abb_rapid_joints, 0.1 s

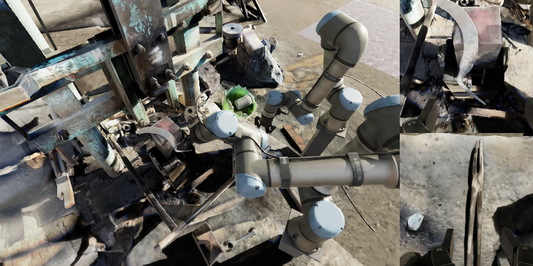R joints -43 -115 -140 -16 89 150, 360 -173 132, 0 -1 -100, -97 24 0, 51. L joints -65 -82 -111 -50 65 33, 575 355 546, 54 -22 -81, -29 -96 7, 88. Camera 277 800 1262, 30 -54 -79, -87 -48 0
T_ROB_R: MoveAbsJ [-43.4,-115.0,-139.7,-15.5,89.4,149.8], vmax, fine, tool0;
T_ROB_R: g_MoveTo 51.2;
T_ROB_L: MoveAbsJ [-65.4,-82.4,-111.2,-50.2,65.2,33.5], vmax, fine, tool0;
T_ROB_L: g_MoveTo 87.6;

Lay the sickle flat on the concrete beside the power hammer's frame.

T_ROB_R: MoveAbsJ [-50.0,-107.5,-144.7,-17.9,89.4,140.0], vmax, fine, tool0;
T_ROB_L: MoveAbsJ [-67.9,-89.6,-108.2,-45.8,63.6,34.4], vmax, fine, tool0;
